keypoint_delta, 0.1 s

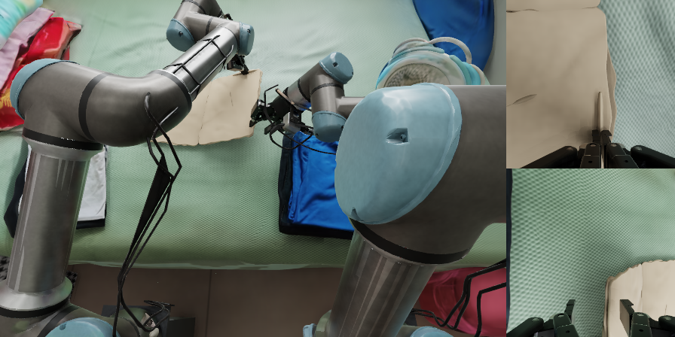R 11 717 502, -57 82 7, -82 -57 8, 52. L -39 729 748, 43 90 -5, 16 -3 99, 5. Camera 814, -1 89 45, 100 1 0

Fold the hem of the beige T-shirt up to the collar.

R481505503503502499496497500 L500500500499500495501500505
